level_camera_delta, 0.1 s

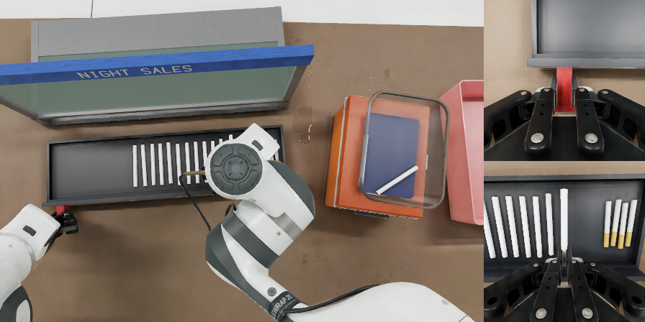R -3 817 100, -1 99 11, 100 1 6, 7. L -383 833 3, -3 94 34, 100 0 8, 18. Camera 877, 2 99 15, 100 -2 0

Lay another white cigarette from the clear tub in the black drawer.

R497517500503499499493 L500500500500500500482
